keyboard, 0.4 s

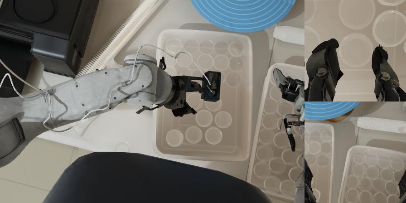R 332 805 210, 4 58 81, 100 0 -5, 120. L 106 995 177, 55 83 -3, -7 0 -100, 43. Camera 1029, 0 98 17, 100 0 0

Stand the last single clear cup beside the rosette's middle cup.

L> a13 r35 s10
